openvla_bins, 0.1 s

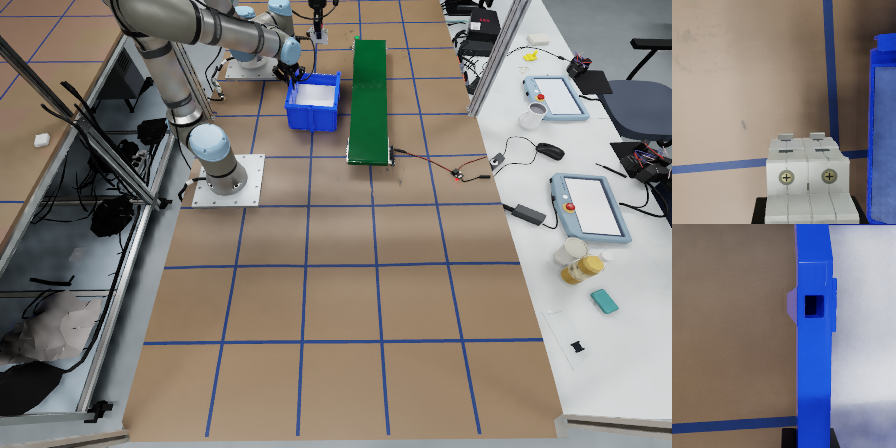R -187 -578 1324, 2 48 88, 100 5 -5, 15. L -73 -835 1382, 1 49 87, -7 87 -49, 37. Camera 995, -2 -49 -87

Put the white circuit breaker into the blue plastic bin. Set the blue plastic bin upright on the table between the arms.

128 128 128 128 128 128 15 128 128 128 128 128 128 0
